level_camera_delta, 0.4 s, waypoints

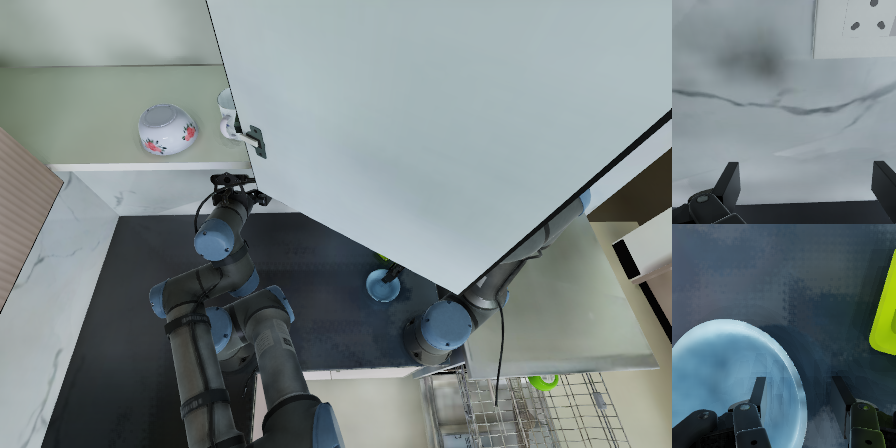R 179 1046 409, -36 92 -15, 54 34 77, 46. L -247 753 564, 0 52 86, 100 0 0, 87. Camera 1069, 0 86 50, 100 0 0

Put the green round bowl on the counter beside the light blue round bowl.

R504488501500500500501 L500500500500500500501
